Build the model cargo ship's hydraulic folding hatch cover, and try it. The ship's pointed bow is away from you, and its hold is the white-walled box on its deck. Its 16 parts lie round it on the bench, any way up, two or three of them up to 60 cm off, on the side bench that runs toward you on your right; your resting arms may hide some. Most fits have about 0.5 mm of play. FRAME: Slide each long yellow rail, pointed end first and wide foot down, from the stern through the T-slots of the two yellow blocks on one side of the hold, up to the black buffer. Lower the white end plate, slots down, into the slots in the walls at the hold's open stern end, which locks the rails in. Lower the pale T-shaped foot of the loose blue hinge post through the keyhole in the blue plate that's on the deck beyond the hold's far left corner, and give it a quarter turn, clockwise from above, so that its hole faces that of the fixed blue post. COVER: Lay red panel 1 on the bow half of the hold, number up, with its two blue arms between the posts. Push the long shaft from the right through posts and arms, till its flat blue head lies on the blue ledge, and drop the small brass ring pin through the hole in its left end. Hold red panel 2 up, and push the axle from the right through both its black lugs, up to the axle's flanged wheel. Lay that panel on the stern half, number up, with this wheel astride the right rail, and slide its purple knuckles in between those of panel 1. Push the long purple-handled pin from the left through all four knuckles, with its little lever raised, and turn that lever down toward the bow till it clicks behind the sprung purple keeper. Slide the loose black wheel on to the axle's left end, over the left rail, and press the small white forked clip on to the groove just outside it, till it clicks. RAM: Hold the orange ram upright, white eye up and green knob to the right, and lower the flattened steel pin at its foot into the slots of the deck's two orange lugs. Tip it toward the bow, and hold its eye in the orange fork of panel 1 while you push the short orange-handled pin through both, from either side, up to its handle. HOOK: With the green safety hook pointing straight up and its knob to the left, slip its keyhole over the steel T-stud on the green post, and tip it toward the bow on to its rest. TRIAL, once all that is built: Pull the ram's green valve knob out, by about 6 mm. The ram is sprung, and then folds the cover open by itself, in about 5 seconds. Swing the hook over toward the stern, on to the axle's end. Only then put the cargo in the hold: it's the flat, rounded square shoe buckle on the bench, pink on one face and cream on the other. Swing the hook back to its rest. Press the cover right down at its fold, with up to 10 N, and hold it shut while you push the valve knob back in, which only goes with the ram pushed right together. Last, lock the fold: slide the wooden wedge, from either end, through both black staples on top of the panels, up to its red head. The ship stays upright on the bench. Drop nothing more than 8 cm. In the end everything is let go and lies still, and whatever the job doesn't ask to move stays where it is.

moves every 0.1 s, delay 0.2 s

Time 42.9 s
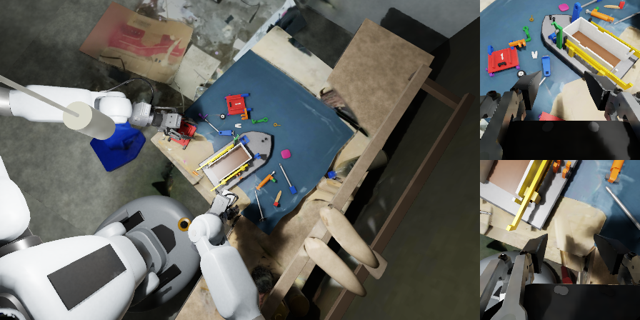C583 R484756240517596524592494461063e512643153 L450742310575565489485501401059e316648307

R502500476497490499500
R499501475497490500500
R499500470497484499500
R499501475497490500500e499473497
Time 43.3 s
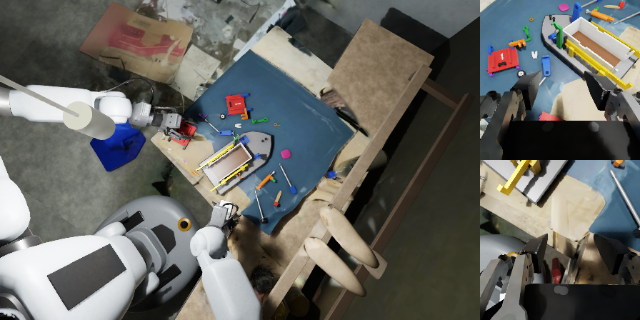C583 R483756232513596524598492479063e512635148 L450742310575565489485501401059e316648307

R498501476497490500500e498467503
R502500469497484498500
R501502474496490499500
R499501475497490500500e497475502
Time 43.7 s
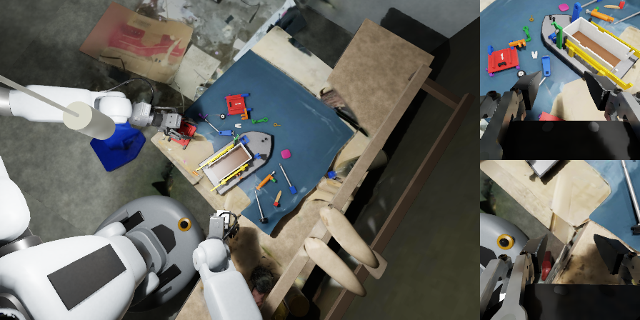C583 R482757220509597523600491500063e512626145 L450742310575565489485501401059e316648307

R499501470497484500500e495466503
R502501474496490499500
R501501474497491499500
R499501469497484499500e493473505
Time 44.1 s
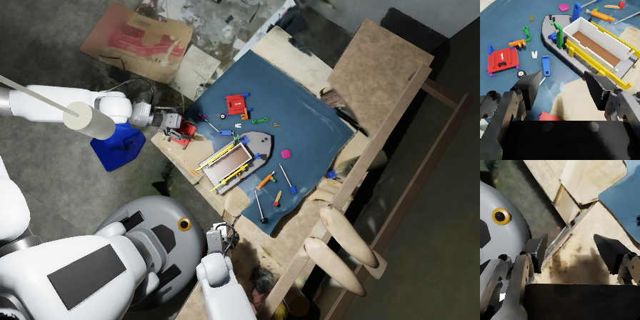C583 R481758210506598519598491516063e510617144 L450742310575565489485501401059e316648307

R499502475497490500500e494473515
R502501475497490499500
R501501468496485499500
R500501476497491499500e495484509
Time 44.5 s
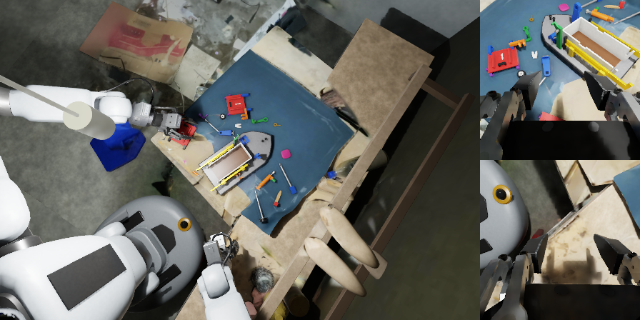C583 R481758201503598518593491534063e508609146 L450742310575565489485501401059e316648307

R500501477497490499500e494483513
R500502469497484499500
R500501475497490500500
R500501475497491500500
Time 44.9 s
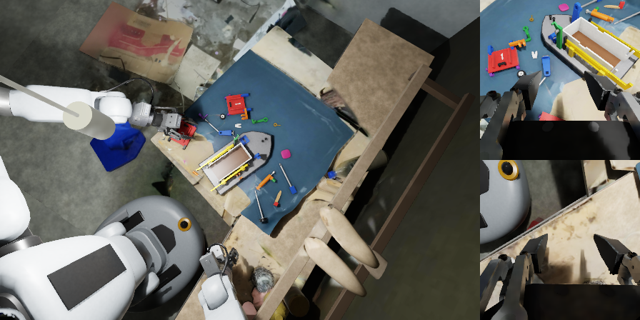C583 R480759190501599514584491553063e506604148 L450742310575565489485501401059e316648307

R500502470497485499500
R499502475497490499500
R499501476497490500500
R499502471497485500500
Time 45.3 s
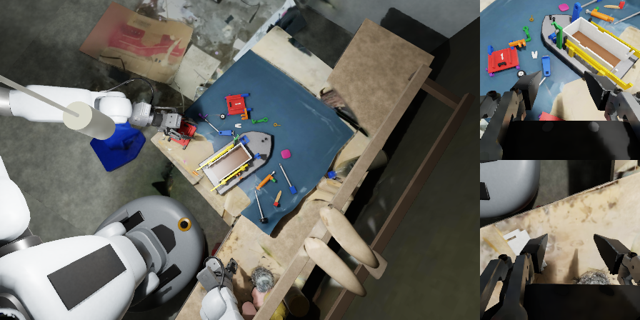C583 R479760180500600510575494565063e505600150 L450742310575565489485501401059e316648307

R500502476497491499500
R500502479497492499500e500500494
R500502478498488499500e500500492
R500502477497490500500
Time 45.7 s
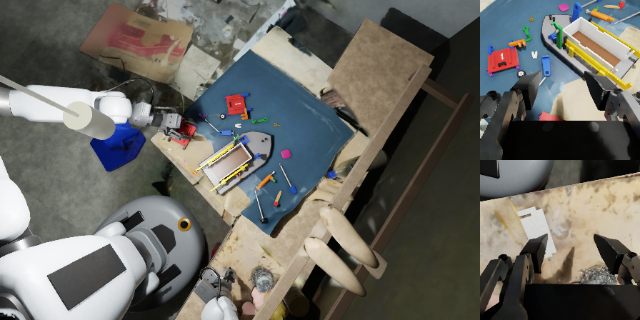C583 R479761171499600507563495578063e504599151 L450742310575565489485501401059e316648307

R500501486498495500500
R501502490499495499500e501502491
R501503489499494500500e502504487
R500504489499495500500
